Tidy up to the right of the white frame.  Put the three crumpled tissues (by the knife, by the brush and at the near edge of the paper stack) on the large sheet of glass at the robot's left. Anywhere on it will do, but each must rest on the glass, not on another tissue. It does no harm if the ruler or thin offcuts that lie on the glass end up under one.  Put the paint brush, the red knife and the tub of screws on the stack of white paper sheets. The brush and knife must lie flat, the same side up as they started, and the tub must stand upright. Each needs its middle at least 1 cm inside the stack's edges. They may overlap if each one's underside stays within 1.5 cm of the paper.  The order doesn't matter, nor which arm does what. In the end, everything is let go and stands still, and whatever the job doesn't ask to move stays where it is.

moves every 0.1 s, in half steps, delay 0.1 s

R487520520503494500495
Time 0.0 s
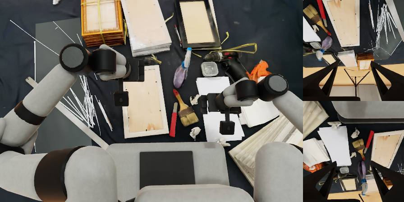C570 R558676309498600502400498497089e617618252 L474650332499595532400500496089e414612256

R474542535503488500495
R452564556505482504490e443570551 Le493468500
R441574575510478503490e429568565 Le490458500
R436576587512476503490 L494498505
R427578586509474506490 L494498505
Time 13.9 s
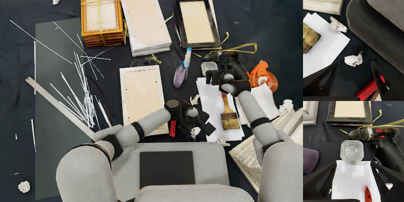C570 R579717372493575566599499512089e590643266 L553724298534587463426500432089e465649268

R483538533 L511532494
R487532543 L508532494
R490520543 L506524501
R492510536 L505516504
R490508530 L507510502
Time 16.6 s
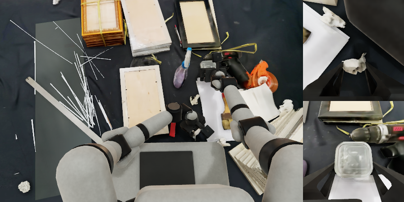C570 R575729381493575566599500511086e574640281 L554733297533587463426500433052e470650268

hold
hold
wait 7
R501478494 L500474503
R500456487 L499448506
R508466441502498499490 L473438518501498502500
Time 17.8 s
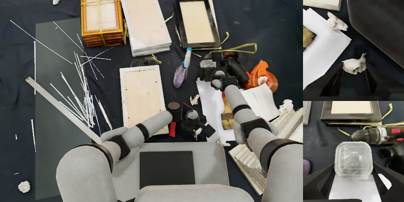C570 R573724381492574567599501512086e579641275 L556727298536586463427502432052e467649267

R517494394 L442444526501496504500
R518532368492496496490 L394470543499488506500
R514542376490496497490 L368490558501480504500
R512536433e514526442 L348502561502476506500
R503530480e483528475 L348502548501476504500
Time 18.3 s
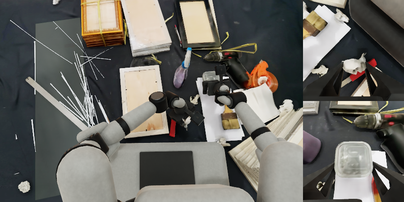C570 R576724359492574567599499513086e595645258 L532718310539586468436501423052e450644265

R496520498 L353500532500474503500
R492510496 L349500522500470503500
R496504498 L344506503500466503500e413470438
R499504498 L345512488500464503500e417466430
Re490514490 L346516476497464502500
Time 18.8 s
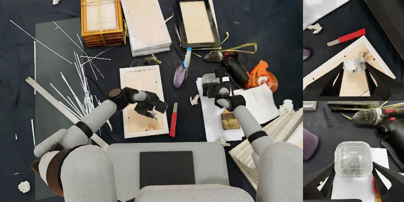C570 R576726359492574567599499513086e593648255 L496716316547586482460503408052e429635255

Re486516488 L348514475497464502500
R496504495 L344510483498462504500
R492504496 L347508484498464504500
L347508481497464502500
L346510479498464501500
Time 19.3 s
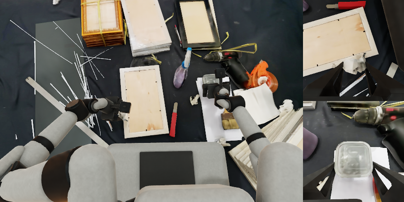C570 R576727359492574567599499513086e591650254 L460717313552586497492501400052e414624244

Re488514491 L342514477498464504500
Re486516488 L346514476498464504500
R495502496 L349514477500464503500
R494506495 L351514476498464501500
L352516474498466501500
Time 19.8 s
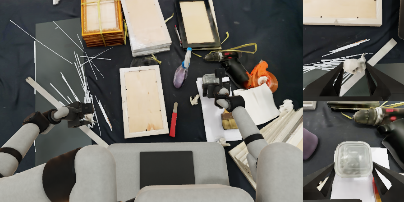C570 R576727359492574567599499513086e590652253 L421720309549586513524501403052e410618239

L355516475498466501500
L379524477498470501500
Re488512491 L409536479499476498500
Re486514491 L462550486498488497500
R496502498 L500558493
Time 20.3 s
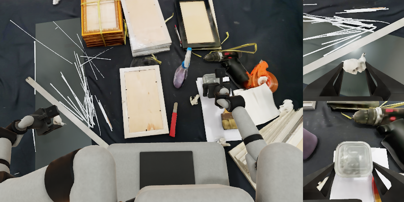C570 R577726360492574567599498513086e589652252 L390726303542588524547501412052e413625240

R492502496498498501514 L522534506499504496528
R496500498500500500505 L514510509500502497528
R497498500500500500505 L501496504500502500518
L494496502
L496498498
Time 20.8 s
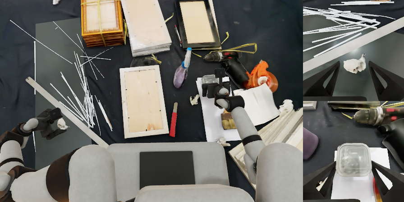C570 R576727359491574567599499513089e588653252 L394730305545586524546501411078e418632243

hold
L499502496
hold
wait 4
R502488486 L502468499
R503472475 L502436499
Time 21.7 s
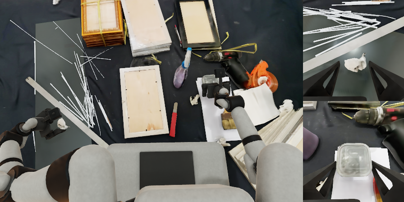C570 R575725359491574567599500514089e590653250 L395729305546586523545499411078e416628242

R511452462499498498500 L528424511501504504495
R515440453498496497500 L559434518499506508495
R507458457494472492460e548476464 L608460526498510507492
R501484462489448486460e560454492 L626478530498512507495
R503498468485438481467 L629482537499512506500
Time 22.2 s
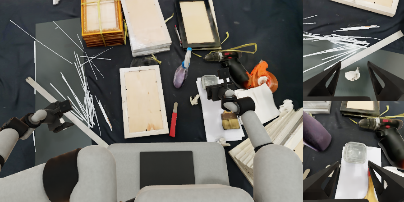C570 R575714350482577562595497532055e599647244 L415716310544588519540500408069e408611239

R502494476485436481487 L630482542499512506500
R503484488488436481500 L631480546500512507500
R507484490491436482500 L642482545501514504500
R506490485489436483500 L644482544502514503500
R505490484488436481500 L641482543500512503500
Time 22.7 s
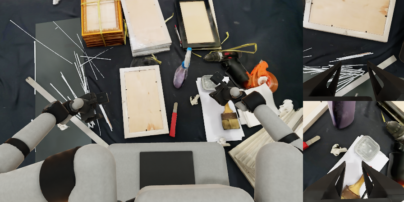C570 R573714342465587534560493580042e610632251 L448712320539591514530502404069e411614243

R499486486489436483500 L636484540500512503500
R496484488491436484500 L629482540501512502500
R486490485493436485500 L599484530500510500500
R477494483495436484500 L574486524500508500500
R461498479499434486500 L537494512
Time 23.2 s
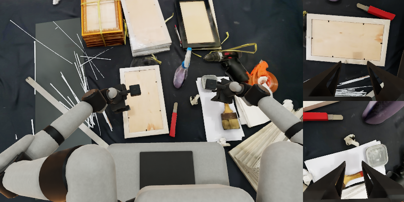C570 R570713337469595506505496600042e611624258 L475708327539592510521501402069e418625251

R451498482500434487500 L512498503e507512500
R443500481503434488500
R434502480506432491500 L499502498
R429504479507432492500 L500500500
R429506479507434490500
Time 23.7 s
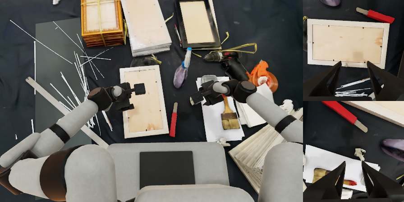C570 R555714331479598493448495585042e606625264 L477709328538592509520501402069e419627252

R426504479507434490500
R424502480508434491500
R425504481508432491500e461524525
R428504482508432491500e455524527
R433518471507440492500
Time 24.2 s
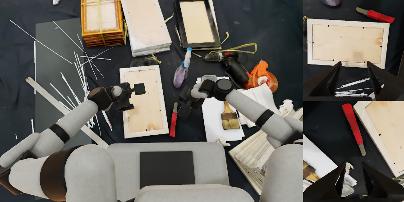C570 R536716325493599492409497541042e598629270 L477709328538592509520501402069e419627252

R442530464506446491500
R467538467504468495500
R485540471502488499500
R502526483
R506514488
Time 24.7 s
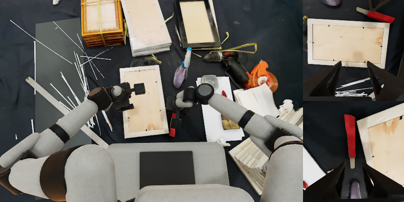C570 R528723318499600494401500517042e591634272 L476709328538592509520501402069e419627252

R502504496
hold
hold
R503518500500496500500
R504534499500492500500
R502540496499494498500
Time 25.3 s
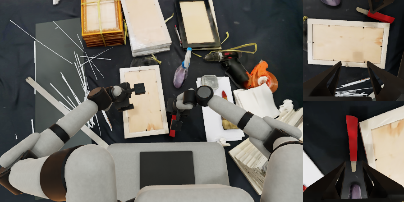C570 R530727318499600494401500515042e590635272 L476709328538592509520501402069e419627252

R495538494
R495530496
R499524498
R500512500500498500460
R499504498500498500460
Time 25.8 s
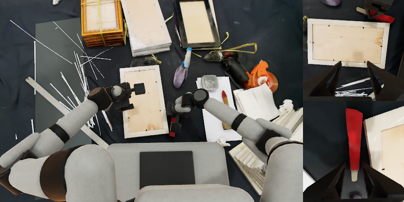C570 R529734317500600493401501514027e587638272 L476709328538592509520501402069e419627252

R499500498500498500473
R500500500500498500479
R502502499500498500479
R502502499500498500479
R502502499
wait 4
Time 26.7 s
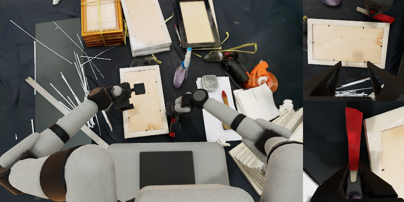C570 R529734317500600494401500514022e588637272 L476709328538592509520501402069e419627252

R504478499
R510456500
R550458510498492501490
R593474522500486500490
R629490525500482497490
R641494530502480496490
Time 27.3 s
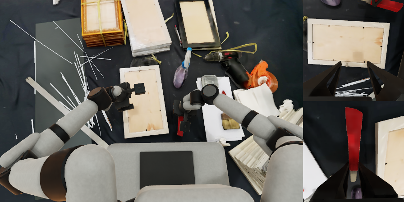C570 R543728319499600492400499503022e594632272 L476709328538592509520501402069e419627252

R637494528502480499490
R633492529502480499490
R608502523502484499490
R582510518500488500490e499508498
R536520508498492501490e490518500
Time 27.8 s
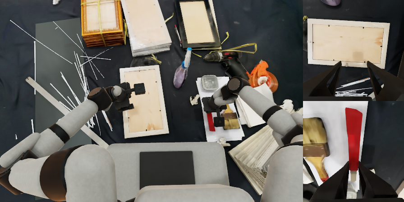C570 R575728325502600494401501487023e598626272 L476709328538592509520501402069e419627252

R500528500
R480520493498498504528
R489506498501500502528
R495498504503500500523
R498498504501500502506
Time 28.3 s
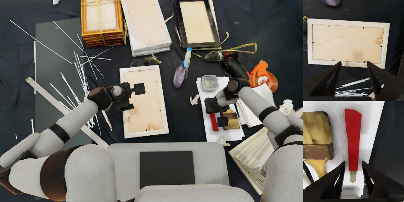C570 R575732325502600492401500486048e596629272 L476709328538592509520501402069e419627252

R495498504
R496498505
R498498504
R500498503
R498498504
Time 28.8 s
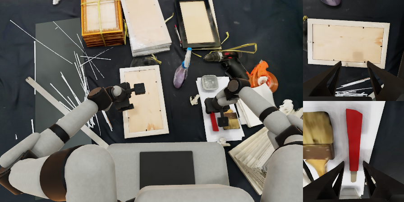C570 R575732325501600492401500486048e598627272 L476709328538592509520501402069e422628253

R496496505
R498496504
R497498502
R497498502
R497498502
R498498504
R496498505
R497498502
hold
hold
R497498502
R497498502
R497500502
R497500502
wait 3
R498466501 L532502506
R498436501 L566506510500502503500
R509422498499514498516 L618510513500506503500
R520428487493526498516 L643510519500506503500
R523456470488546501509 L653506526500506503500
R524478462487560503500 L656504530500506503500
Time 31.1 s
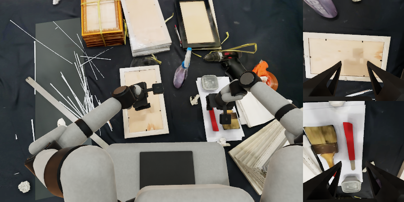C570 R574716323496599489400497505063e605619269 L501712331534594507519501402069e436636262

R524486456484566502500 L657504528500506503500
R524488452482566503500 L658504525500508503500
R522490453484566505500 L658504523500508503500
R524492452485568504500 L659502524501508504500
R524496452488568501500 L649508520501506504500
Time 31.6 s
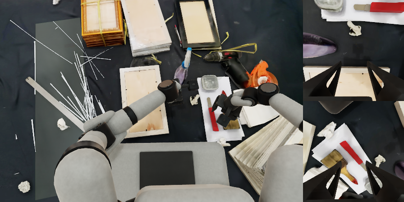C570 R578713313482597483422496562063e614609260 L536717338529596504515500401069e465640276

R521498451493568500500 L640514519501506502500
R519500453497568500500 L593528512
R519502453500568497500 L549538505
R520506454504568495500 L514528502
R519508455505568494500 L499516496
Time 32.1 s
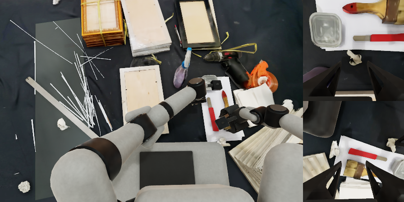C570 R582713303476597497473496596063e619599251 L555724340528596503512499401069e489637281

R517510457507566492500
R514510456507566492500 L501496504
R514520452507560492500 L501496504
R513532447505556494500 L501498504
R507542450502532496500
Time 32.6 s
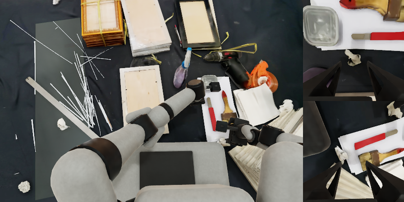C570 R587717293487598516529488595063e620597247 L555724339528596502512499401069e490637280

R499546456500512500500
R496530478
R497512490 L501498504
R494500502
R495498504
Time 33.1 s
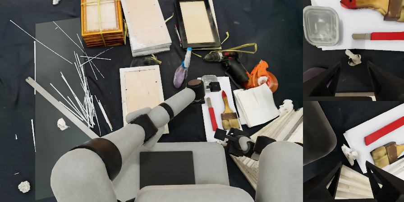C570 R587723286488598516534489593063e620602246 L555724340528596503512499401069e490637280

R495498504
R498500504
R498500504
R495498504
R497498502
R495498504
R498500504
R498500504
R495498504
R495498504
R498498504
R498500504
R498500504
R495498504
R495498504
R497500502
R498500504
R498498504
R497498502
R497498502
R495500504
R492520503 L502512499501504494500
R490540503 L504522499502506489500
R490544500 L498532501500502490500
R491536502 L494542495
R495522506 L496536495
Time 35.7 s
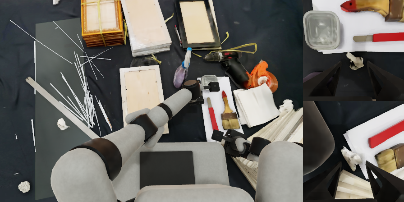C570 R586731286488598515534490593063e619607247 L554730341533594504510501400069e491637280

R496514505 L508520494
R495508504 L513508497
R498508504 L507508500
R498504504 L502510496
R496504505 L501510494
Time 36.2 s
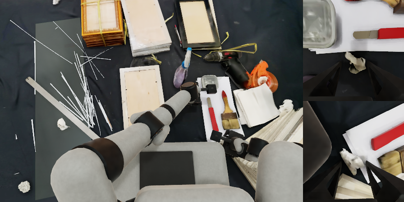C570 R586733286488598516534489593063e618609247 L555733341533594504509501400069e495636281

R498504504501498502495 L502506496499500498495
R498504504501498502495 L502504496499500498495
R498504507501500502490 L500502497499498498490
R498502507503500500490 L500502497499498498490
R498500504503500500490 L499504496500498500490
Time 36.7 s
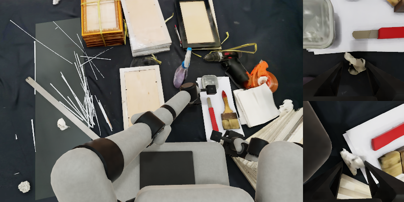C570 R586733286488598516534489593051e618609247 L556734341534594504509501400056e495635281

R497500500500500500490 L500502497500500500490
R497502500500500500490 L502502496497500500490
R497502500500500500490 L499504496497498500490
R497502500498498501490 L496506495497498500490
R497502500498498501495 L498504494497500500490
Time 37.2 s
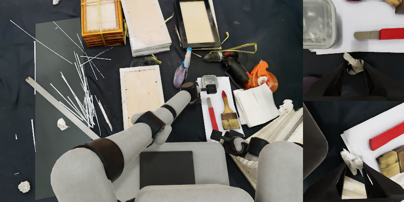C570 R586733287488598516534488593039e618609247 L556733342534594505510502400046e496635281

R496500501501500502495 L500504493497500500490
R497500500501500502495 L498504494497500500495
R496502498498500501505 L498504494497500500495
R497502500 L500504493497500500495
R497500500 L500504493497500500505
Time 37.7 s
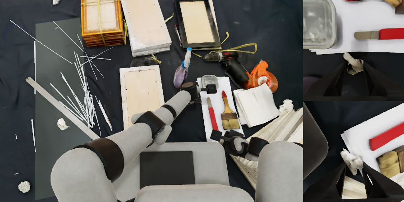C570 R586733287488598516534489593039e618609247 L556733342534594505510502400046e496635281

R496500498 L501504494
L501504494
L497506492
L497506492
L497504492
L498504491
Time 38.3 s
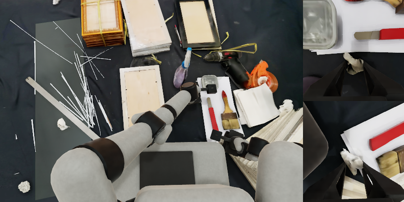C570 R586733287488598516534489593039e618609247 L556733342534594505509502400046e496635281

L501504492
L498504494
L498504494
L498504494
L498504494
L498504494
L498504494
L499504496
L499504496
L499504496
L498504494
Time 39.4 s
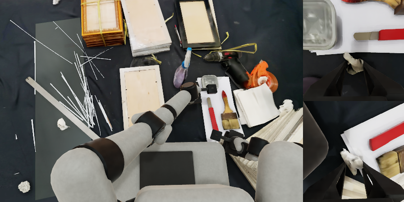C570 R586733287488598516534489593039e618609247 L556733342534594505509502400045e496635281

L497506492
L498504494
L501502494
L501502494
L501502494
L501504494
L501504494
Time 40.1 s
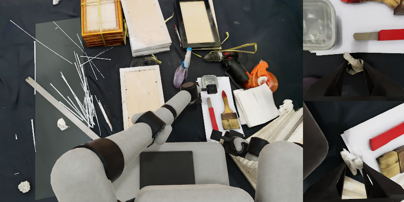C570 R586733287488598516534489593039e619608247 L556733341534594504509501400045e493635281

R498476501 L499478496
R500450500 L496456495
R487432530502492499500 L472438499500496500500
R486428561504486495500 L444432505504492502500
R453440596506470498500 L392464487501488504500
R427454616504460499500 L356494476499484506500
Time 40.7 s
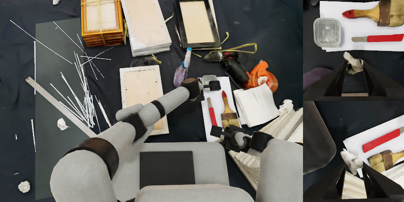C570 R580720293485598512523492597039e618604250 L552717338537593505512501401045e476637279

R392468600506448501500 L335510472499480506500
R371476575506440501500 L340508471498480504500
R356490539501434502500 L349504474497478502500
R351496523500432503500 L347500484500474503500e396506433
R347492521502432506500e449560549 L348502485500472503500e407504428
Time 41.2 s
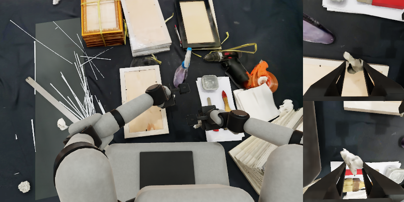C570 R549717307480598501471493595039e611613260 L515716333535593511529500404045e446639268

R351490526504432505500e440562550 L346512479498470504500
R349494520505440506500 L351514476497470502500
R348496512506444508500 L351508483500470503500
R345492508508450511500 L352508484500470503500
R345492505508456511500 L355508482498470501500
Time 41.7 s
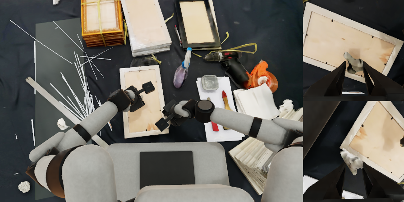C570 R512716309477597492427488568039e594627272 L478718329530594519553500415045e427636252

R345492498510462513500 L356508479498472501500
R345492495512466516500 L356506479500472503500
R346492492511468517500e400546514 L357506481500472503500
R345496488508468517500e392544510 L360508481498474501500e472480456
R343494489508468517500 L359510480498476501505e476482463
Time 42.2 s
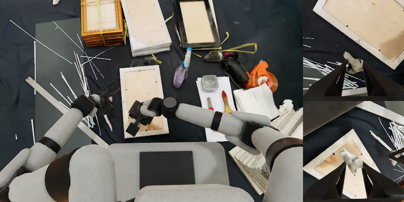C570 R475717306469594489412476541039e569637279 L443718327524593527572501431044e417630241

R341488493511468517500 L359514474498476501500
R340484491512470519500 L364516473497478500500
R339486484510472520500 L360512478497480500500
R348490460509478516500 L360508481498480501500
R356492436508484511500 L361506483500480500500
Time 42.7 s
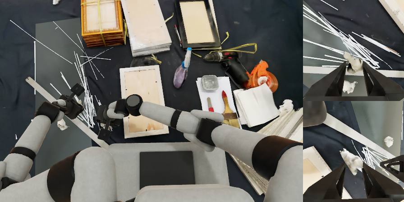C570 R440719302462592488408464517039e538638279 L407721322518594530584501446043e413627237

R376496413506490508500 L364508483500480500500
R393498406505494506500 L363506486500480500500
R429512426504500505500e445510451 L390512498503484500500
R455518444e464514459 L412520504503486500500
R478526454 L464532509503494498500
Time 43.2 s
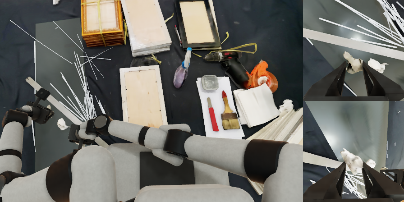C570 R418722282460591489408461509039e517637270 L374726316512595530592501461043e416629242

R486530463 L498538514
R490526477 L513522517
R491522479e495520476 L508504511
R493508490502502503526e505522481 L500494507502500499528
R498504494501500502526 L497494502500498500528
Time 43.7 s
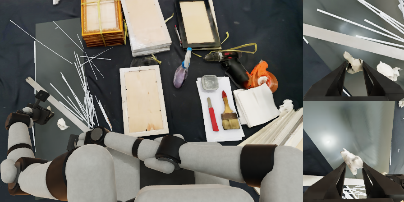C570 R416728274459590489409460510047e513639265 L375731318514594532592500460052e421633249

R502502503500500500517 L497496502500498500518
R502500509 L497496502
R499498508 L497498502
R499498508 L497498502
R499498508 L497496502
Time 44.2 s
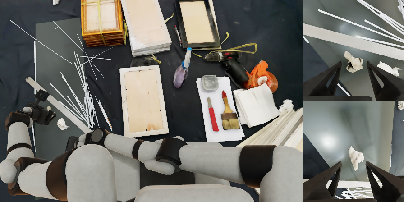C570 R417729273459591488409460511063e514640264 L374731317513594532592500461069e420633249

R500500507 L497494502
R500498507 L497496502
R499498506
R500500507
R499500508
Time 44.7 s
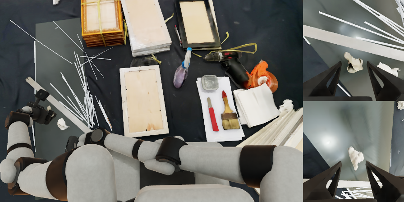C570 R417728273459591488409461511063e514640264 L375731318514594532592500461069e420633249

R498498507
R496496505
R496496505
R498498504
R498498504
R498496504
R497498502
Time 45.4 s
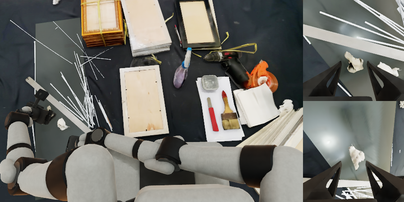C570 R417729274459591488409461511063e514640265 L375730318513594532592500461069e420633249

R499498506
Re503506498
hold
R502502503
R504504499
